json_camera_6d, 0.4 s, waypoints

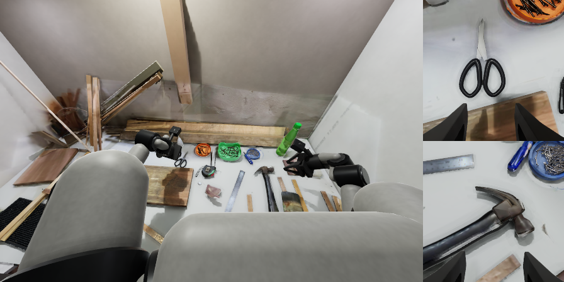R 335 108 623, -52 27 81, 58 -59 56, 41. L -172 62 699, 17 27 95, 94 24 -24, 35. Base. Camera 673, 0 -70 -72
{"right": {"position": [0.335, 0.108, 0.623], "rotation": [-0.633, -0.759, -0.152, 0.576, -0.593, 0.562], "gripper": 0.041}, "left": {"position": [-0.172, 0.062, 0.699], "rotation": [0.294, -0.932, 0.211, 0.940, 0.243, -0.237], "gripper": 0.035}, "base": [0.000, 0.000, 0.000]}

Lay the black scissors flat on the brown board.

{"right": {"position": [0.335, 0.108, 0.623], "rotation": [-0.634, -0.759, -0.152, 0.575, -0.594, 0.562], "gripper": 0.042}, "left": {"position": [-0.172, 0.062, 0.699], "rotation": [0.294, -0.932, 0.211, 0.941, 0.243, -0.237], "gripper": 0.035}, "base": [0.019, -0.002, 0.000]}
